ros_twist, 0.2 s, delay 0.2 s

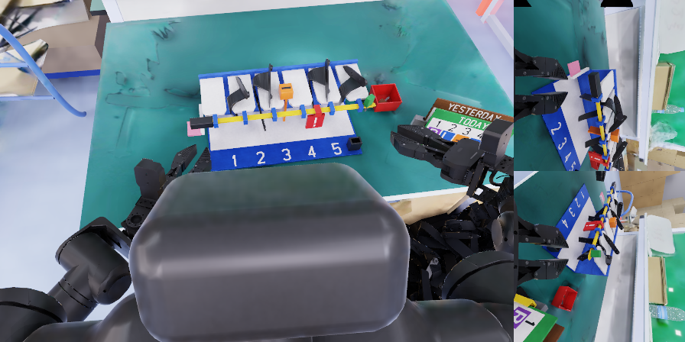R 448 -356 126, 75 56 -35, 60 -80 0, 22. L 456 107 86, 88 -34 -32, -35 -93 3, 24. Camera 5 4 775, 50 -4 -87, -7 -100 0

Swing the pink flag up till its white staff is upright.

right_twist: {linear: {x: 0.000, y: 0.000, z: 0.000}, angular: {x: 0.00, y: 0.00, z: 0.00}}
right_gripper: {position: 0.024}
left_twist: {linear: {x: 0.025, y: 0.024, z: -0.043}, angular: {x: 0.00, y: -0.17, z: -0.08}}
left_gripper: {position: 0.025}
